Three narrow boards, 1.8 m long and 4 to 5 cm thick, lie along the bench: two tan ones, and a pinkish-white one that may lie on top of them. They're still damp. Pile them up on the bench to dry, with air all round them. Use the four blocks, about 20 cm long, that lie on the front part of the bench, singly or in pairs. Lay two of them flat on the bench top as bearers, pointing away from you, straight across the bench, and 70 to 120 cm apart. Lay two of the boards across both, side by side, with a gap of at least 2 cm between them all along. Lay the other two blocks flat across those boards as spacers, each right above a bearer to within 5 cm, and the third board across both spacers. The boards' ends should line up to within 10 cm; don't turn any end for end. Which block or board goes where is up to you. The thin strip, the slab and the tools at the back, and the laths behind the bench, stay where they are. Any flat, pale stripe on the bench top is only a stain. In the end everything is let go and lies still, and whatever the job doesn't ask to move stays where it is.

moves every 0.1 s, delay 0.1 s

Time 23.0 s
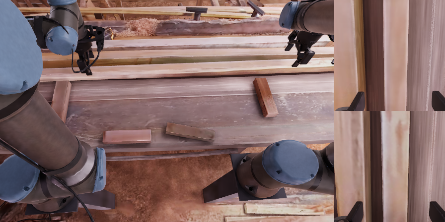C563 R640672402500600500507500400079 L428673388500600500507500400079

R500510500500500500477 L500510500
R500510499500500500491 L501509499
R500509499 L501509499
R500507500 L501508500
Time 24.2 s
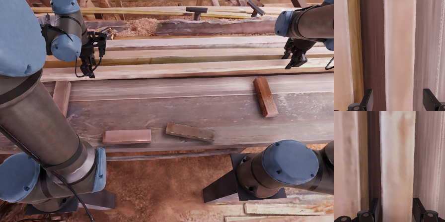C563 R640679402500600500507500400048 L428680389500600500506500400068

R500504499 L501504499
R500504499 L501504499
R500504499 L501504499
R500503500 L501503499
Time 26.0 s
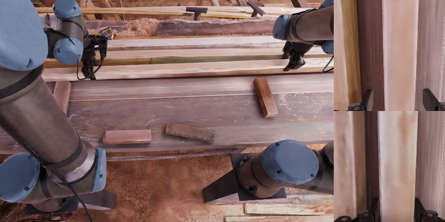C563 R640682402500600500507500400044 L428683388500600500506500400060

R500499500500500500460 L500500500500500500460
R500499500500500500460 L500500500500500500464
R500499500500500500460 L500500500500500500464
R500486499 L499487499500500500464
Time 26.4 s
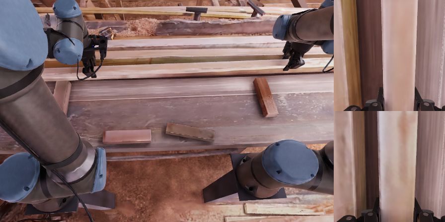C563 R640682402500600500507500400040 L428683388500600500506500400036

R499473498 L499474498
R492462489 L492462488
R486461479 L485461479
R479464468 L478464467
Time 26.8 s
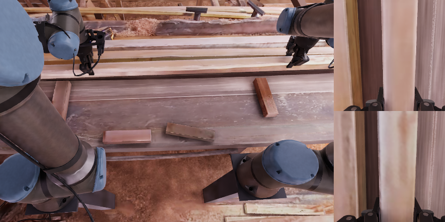C563 R639674399500600499507499400040 L427675386500600499506499400036

R478467465 L477467465
R477470463 L476470463
R477469463 L476470463
R482476472 L482477472
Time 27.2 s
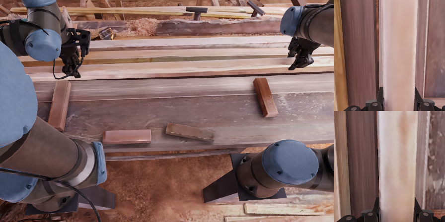C563 R631663386500600499507499400040 L419663373500600500506500400036

R488484481 L487484481
R493492490 L493492490
R493494489 L493494489
R492495489 L492496488
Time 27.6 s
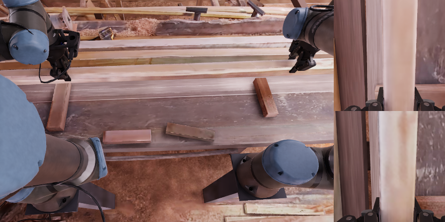C563 R627657379500600499506499400040 L415658366500600500506500400036

R492498487 L491498487
R492501488 L491501487
R492504488 L492504488
R492506489 L492506488
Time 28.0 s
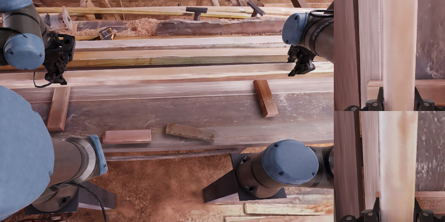C563 R624657375500600499507499400040 L412658361500600500506500400036

R492507489 L492507489
R492507489 L492507488
R492506489 L492506489
R492506489 L492506489
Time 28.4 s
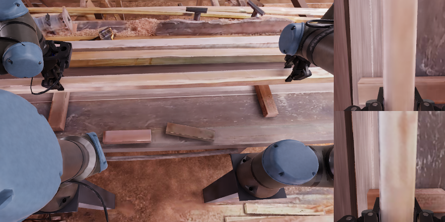C563 R621661370500600499507499400040 L409661356500600500506500400036

R492507489 L492507489
R493506491 L493506490
R493506490 L493506490
R493505490 L493505490
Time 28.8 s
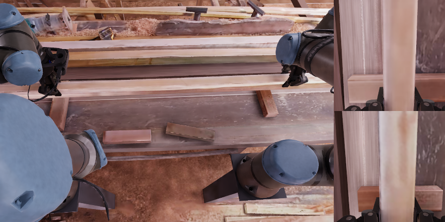C563 R619663366500600499506499400040 L407664353500600500506500400036

R492507488 L492507489
R493506490 L493506490
R493506490 L493506490
R493505491 L493506490
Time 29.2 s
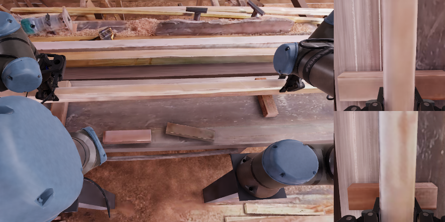C563 R616666361500600499506499400040 L404666348500600500506500400036

R493506491 L493506491
R493505492 L494505492
R494505493 L495504493
R494504494 L495504493
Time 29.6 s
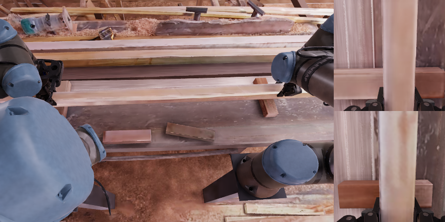C563 R614668358500600499506499400040 L402668345500600500506500400036

R495504494 L496504494
R495503495 L496503494
R496502496 L497502496
R496502497 L497503496
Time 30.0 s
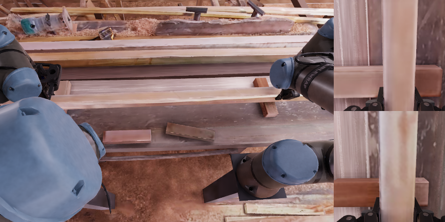C563 R613670356500600499506499400040 L401670343500600500506500400036

R497502497 L498503497
R497503497 L498503496
R497502498 L498502497
R497502498 L498502498
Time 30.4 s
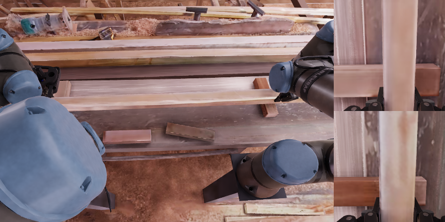C563 R612671354500600499506499400040 L400671341500600500506500400036

R497501499 L498502498
R498501499 L499501499
R498501500 L499502499
R499502500 L499502500
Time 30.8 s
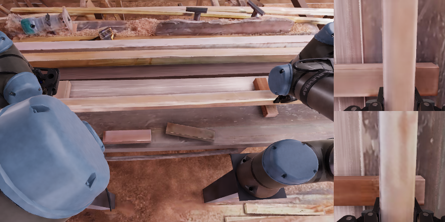C563 R612671353500600499506499400040 L399672340500600500506500400036

R499502501 L499503500
R499502501 L500502500
R499502501 L500502500
R499502500 L500502500
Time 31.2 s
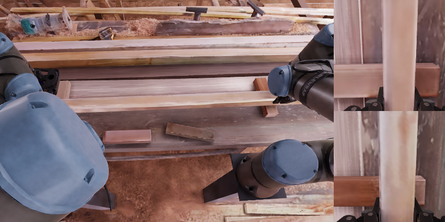C563 R611672353500600499506499400040 L399673340500600500506500400036

R499503500 L499503500
R498502501 L499503500
R498503501 L499502500
R499502501 L500502500
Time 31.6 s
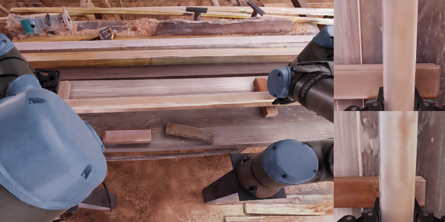C563 R611673353500600499506499400040 L399674340500600500506500400036

R499503500 L500502500
hold
hold
hold
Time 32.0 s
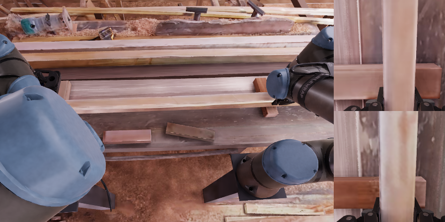C563 R611674353500600499506499400040 L399674340500600500506500400036

hold
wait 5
R499499501501501500540 L500500500500500500540
R499499501501501500540 L500500500500500500540
R499492502500501500540 L500494500500500500540
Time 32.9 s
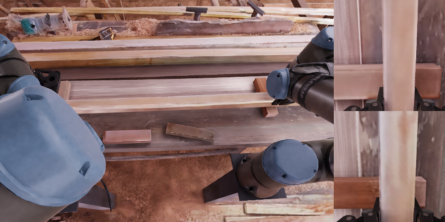C563 R611674353500600500506500400043 L399674340500600500506500400040

R500487501500500500540 L500487500500500500540
R499478509500500500529 L499478508500501500531
R499476515501501500517 L498475515500501500518
R499482514500501500505 L499482514500501500505
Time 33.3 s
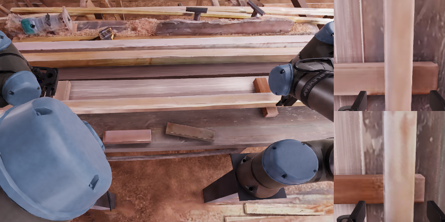C563 R611669355500600500506500400084 L399670341500600500506500400085

R500493505 L500493506
hold
hold
hold
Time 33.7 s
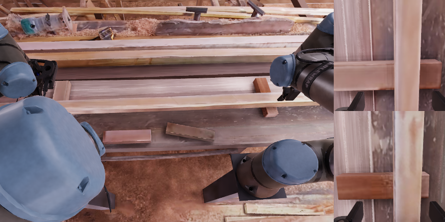C563 R611666357500600500505500400086 L399667344500600500505500400087

L498498504
L495495516
L489490534
L486488552
L484490567
L486497579
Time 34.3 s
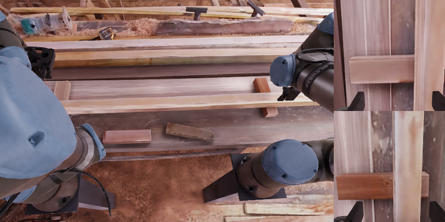C563 R611666357500600500505500400086 L395663357500600500505500400087

L489505586
L495513587
L500520582
L504524572
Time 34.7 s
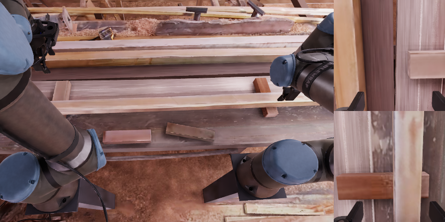C563 R611666357500600500505500400086 L392666387500600500505500400087

L506523557
L505516536
L503507517
L500501504
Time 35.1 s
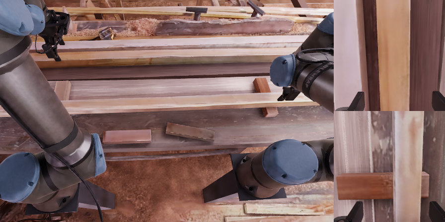C563 R611666357500600500505500400086 L393673406500600500505500400087

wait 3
R499498507
R498494524
R495491550
R493491574
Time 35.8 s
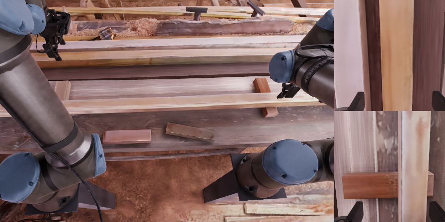C563 R610665362500600500505500400086 L394673406500600500505500400087

R492497590
R492506598
R492516597
R493522588
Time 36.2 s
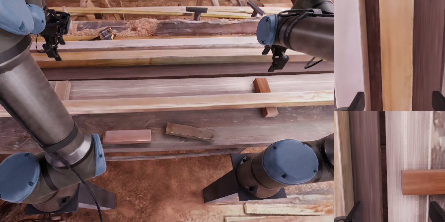C563 R607665398500600500505500400086 L393673406500600500505500400087

R495523570
R497518545
R499509520
R500503506
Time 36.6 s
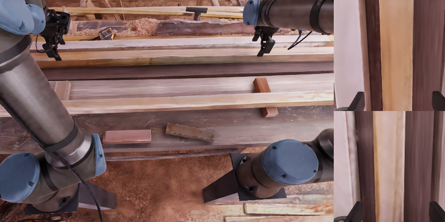C563 R606672416500600500505500400086 L393673406500600500505500400087

hold
hold
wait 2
R499504501500500500489 L500505500500500500477
R499508502500500500489 L500509500500500500477
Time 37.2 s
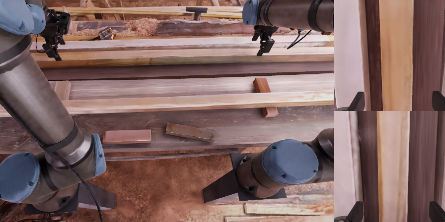C563 R606672417500600500505500400086 L393673406500600500505500400087

R499510502500500500489 L500511500500500500478
R500510500 L500510500500500500494
R500509499 L500510500
R500509499 L500510499
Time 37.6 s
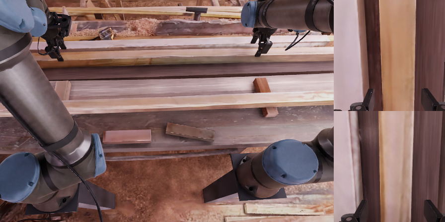C563 R606675418500600500505500400075 L393676406500600500505500400065

R500509499 L500509499
R500508499 L500508499
R500507499 L501508500
R500506499 L501507500
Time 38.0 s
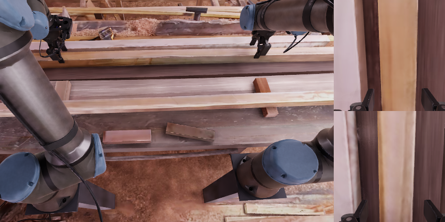C563 R606677418500600500505500400075 L393678406500600500505500400065

R500506499 L501506500
R500506499 L501506499
R500505499 L501506499
R500505499 L501505499
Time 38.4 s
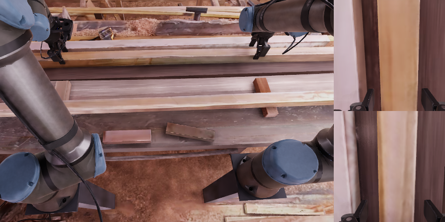C563 R606679418500600500505500400075 L393680406500600500505500400065

R500504499 L500504500
R500504499 L500504500
R500504499 L500505500
R500504499 L501505500
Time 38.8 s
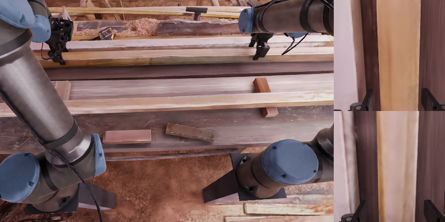C563 R606680418500600500505500400075 L393681406500600500505500400065

R500504499 L501505499
R500504499 L501504499
R500504499 L501504499
R500504499 L500504500
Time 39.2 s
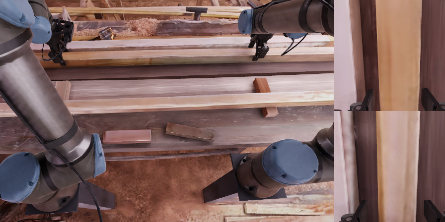C563 R606681418500600500505500400075 L393682406500600500505500400065

R500504499 L500505500
R500504499 L501504500
R500503498 L501504500
R500502498 L501502500
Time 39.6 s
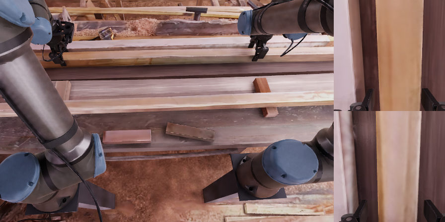C563 R606683418500600500505500400075 L393683406500600500505500400065

L501502499
hold
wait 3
R500500500500500500460 L500500500500500500460
R500500500500500500460 L500500500500500500460
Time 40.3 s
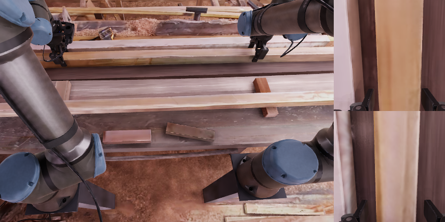C563 R606683417500600500505500400075 L393684406500600500505500400065

R500500500500500500460 L500500500500500500460
R500499500500500500460 L500500500500500500460
R500499500500500500460 L500500500500500500460
R500499500500500500460 L500500500500500500460
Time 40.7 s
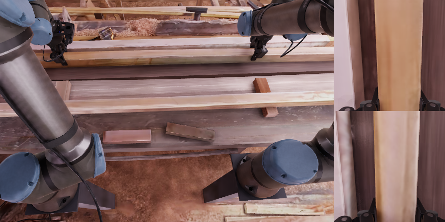C563 R606683417500600500505500400048 L393684406500600500505500400047

R500489494500500500460 L500490494500500500460
R501480488 L501480488
R502471474 L502471474
R503470465 L503470465
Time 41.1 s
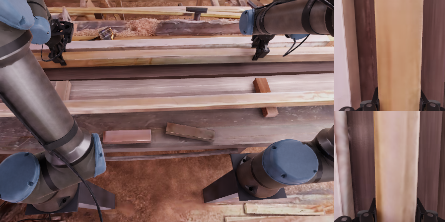C563 R606679414500600499505499400048 L394680403500600499505500400047

R504469457 L504470457
R503469458 L504469457
R503474465 L503474464
R502479471 L503479470
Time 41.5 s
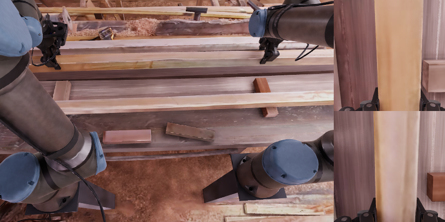C563 R608669400500600499505499400048 L395670388500600499505499400047

R501487480 L502488480
R501492483 L502491483
R500497487 L501497486
R500499487 L501498485
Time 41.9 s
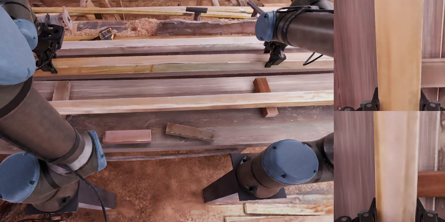C563 R609665392500600499505499400048 L396665380500600500505500400047

R500502487 L501502485
R500503487 L501502486
R500505488 L501504486
R500505488 L501505486
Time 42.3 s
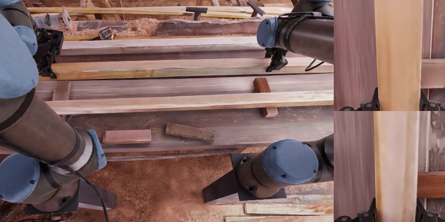C563 R609666386501600499505499400048 L397666375500600499505499400047

R500505488 L501506487
R500504489 L501505488
R500504490501499501490 L501504489
R500504492 L501503490
